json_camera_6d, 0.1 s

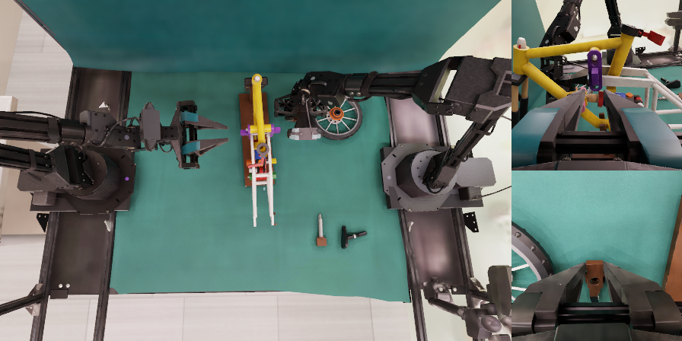R 129 -168 837, 0 21 98, -100 1 -1, 19. L -74 -84 598, 100 -6 1, 6 100 -8, 21. Camera 793, 2 -22 -97
{"right": {"position": [0.129, -0.168, 0.837], "rotation": [0.012, 0.978, -0.207, -1.000, 0.011, -0.007], "gripper": 0.019}, "left": {"position": [-0.074, -0.084, 0.598], "rotation": [0.000, -0.081, -0.997, 0.057, 0.995, -0.080], "gripper": 0.021}}

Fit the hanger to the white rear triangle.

{"right": {"position": [0.129, -0.170, 0.830], "rotation": [0.012, 0.978, -0.207, -1.000, 0.011, -0.007], "gripper": 0.000}, "left": {"position": [-0.074, -0.084, 0.598], "rotation": [0.000, -0.081, -0.997, 0.055, 0.995, -0.081], "gripper": 0.021}}
